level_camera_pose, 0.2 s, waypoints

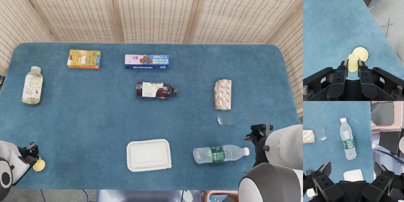R 271 556 42, 0 100 2, -12 2 -99, 85. L -440 795 45, 0 100 0, -60 0 -80, 17. Camera 882, 1 94 34, 100 -1 0
R568639261500600502488502401085 L390699261500600500440500420017

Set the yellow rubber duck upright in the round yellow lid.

L389699261500600500440500420000
